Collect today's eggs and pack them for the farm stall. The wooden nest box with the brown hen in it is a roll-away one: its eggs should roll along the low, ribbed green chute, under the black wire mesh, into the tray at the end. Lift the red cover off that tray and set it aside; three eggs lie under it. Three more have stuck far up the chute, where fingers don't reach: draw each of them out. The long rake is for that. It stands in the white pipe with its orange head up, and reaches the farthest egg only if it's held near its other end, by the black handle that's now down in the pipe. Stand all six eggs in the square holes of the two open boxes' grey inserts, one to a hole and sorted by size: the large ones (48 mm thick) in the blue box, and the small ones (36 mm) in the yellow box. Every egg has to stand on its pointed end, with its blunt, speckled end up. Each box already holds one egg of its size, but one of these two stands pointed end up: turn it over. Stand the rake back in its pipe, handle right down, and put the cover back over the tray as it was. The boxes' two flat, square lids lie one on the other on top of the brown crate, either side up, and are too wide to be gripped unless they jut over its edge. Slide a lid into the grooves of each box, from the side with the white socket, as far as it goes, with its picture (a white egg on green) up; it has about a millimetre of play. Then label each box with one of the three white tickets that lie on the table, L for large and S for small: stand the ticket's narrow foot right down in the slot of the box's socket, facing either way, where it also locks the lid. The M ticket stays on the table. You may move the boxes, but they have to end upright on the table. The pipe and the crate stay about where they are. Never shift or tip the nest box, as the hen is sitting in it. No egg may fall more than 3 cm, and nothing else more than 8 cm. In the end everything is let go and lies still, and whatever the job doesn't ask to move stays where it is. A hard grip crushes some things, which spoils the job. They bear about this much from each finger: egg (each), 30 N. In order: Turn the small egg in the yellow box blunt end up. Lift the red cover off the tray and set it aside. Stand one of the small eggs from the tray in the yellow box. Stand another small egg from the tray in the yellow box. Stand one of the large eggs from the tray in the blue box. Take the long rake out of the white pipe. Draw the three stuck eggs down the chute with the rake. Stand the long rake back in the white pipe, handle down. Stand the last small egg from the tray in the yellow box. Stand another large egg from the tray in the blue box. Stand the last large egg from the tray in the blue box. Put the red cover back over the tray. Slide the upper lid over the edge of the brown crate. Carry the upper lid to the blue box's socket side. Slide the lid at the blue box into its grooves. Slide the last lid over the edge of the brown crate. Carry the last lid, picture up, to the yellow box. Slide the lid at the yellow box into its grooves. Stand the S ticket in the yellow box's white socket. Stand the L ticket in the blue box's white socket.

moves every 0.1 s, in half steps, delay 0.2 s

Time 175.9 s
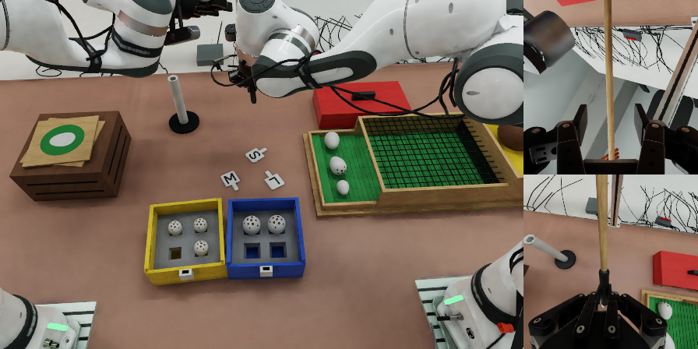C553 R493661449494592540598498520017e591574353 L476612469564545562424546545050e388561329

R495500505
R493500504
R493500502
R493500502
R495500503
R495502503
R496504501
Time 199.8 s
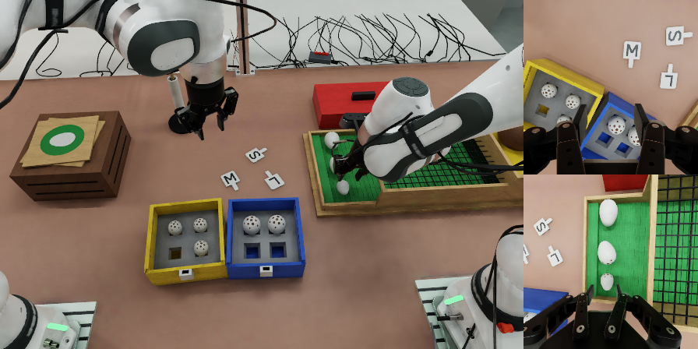C553 R562696392487599509599512508051e619550320 L471643386495600506584501555050e386551303

L494496499
R501506502 L494498499
R500512502 L494498499
R497528503 L494500499
R497542503 L496504499
R495556505 L496504499
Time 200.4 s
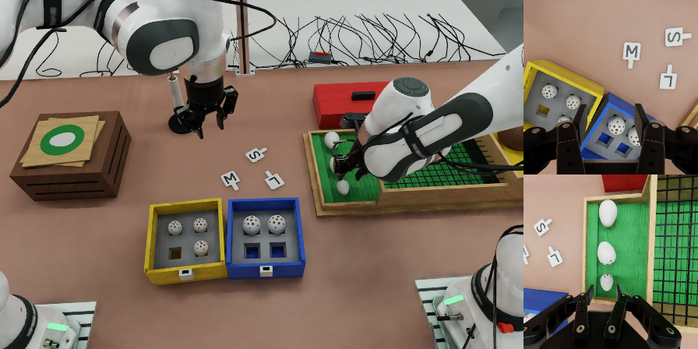C553 R562696392487599510599512508051e619550321 L470642386495600507583500555050e386551303

R494562507 L497506497
R492558506 L498504500
R492552508
R489538510
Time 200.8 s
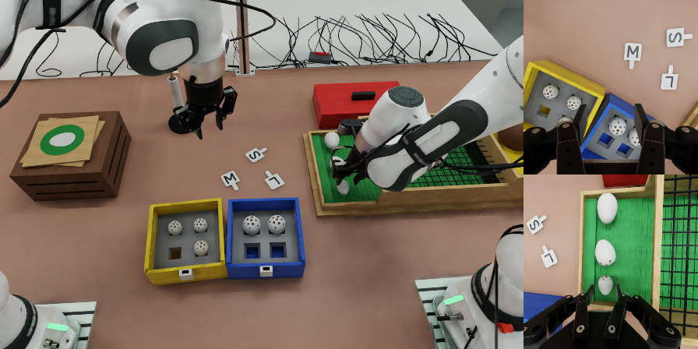C553 R562703392488599511599512508051e618552328 L470642386494600507583501555050e385550302

R485528511
R485518511
R487512511
R489508510
